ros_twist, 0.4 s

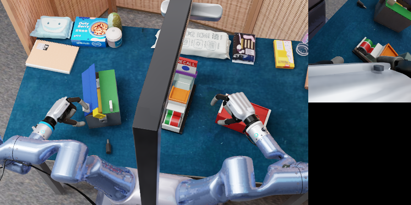R 326 -181 234, -7 73 -68, 81 44 38, 57, tips -23 69 136, -29 142 136, -29 83 76, -47 87 73, -63 88 64. L 280 314 164, 8 -93 -35, 100 5 8, 51, tips 33 73 136, 38 143 134, 36 85 76, 53 87 71, 71 91 66. Camera -339 -48 1463, 48 7 -87, 15 -99 0

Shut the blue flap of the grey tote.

right_twist: {linear: {x: -0.011, y: -0.120, z: -0.003}, angular: {x: -0.07, y: -0.08, z: -0.32}}
right_gripper: {position: 0.064}
right_thumb: {thumb_x: 0.000, thumb_y: 0.000, thumb_z: 0.000}
right_index: {index_x: 0.000, index_y: 0.000, index_z: 0.000}
right_middle: {middle_x: 0.000, middle_y: 0.000, middle_z: 0.000}
right_ring: {ring_x: 0.000, ring_y: 0.000, ring_z: 0.000}
right_little: {little_x: 0.000, little_y: 0.000, little_z: 0.000}
left_twist: {linear: {x: 0.007, y: -0.012, z: -0.007}, angular: {x: 0.31, y: -0.04, z: -0.17}}
left_gripper: {position: 0.050}
left_thumb: {thumb_x: 0.000, thumb_y: 0.000, thumb_z: 0.000}
left_index: {index_x: 0.000, index_y: 0.000, index_z: 0.000}
left_middle: {middle_x: 0.000, middle_y: 0.000, middle_z: 0.000}
left_ring: {ring_x: 0.000, ring_y: 0.000, ring_z: 0.000}
left_little: {little_x: 0.000, little_y: 0.000, little_z: 0.000}
